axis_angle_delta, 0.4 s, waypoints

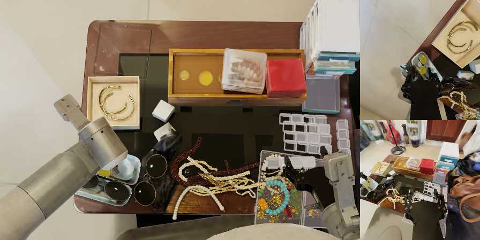R 268 -228 202, 83 11 -54, 12 -99 -2, 69. L 351 214 63, 7 20 -98, 48 -86 -14, 39. Camera 133 51 1272, 23 -3 -97, -14 -99 0

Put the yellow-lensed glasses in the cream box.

left position: 0.0 -0.4 -3.9; rotation: 0.15 -0.92 -0.37 0.4; gripper: 4.0
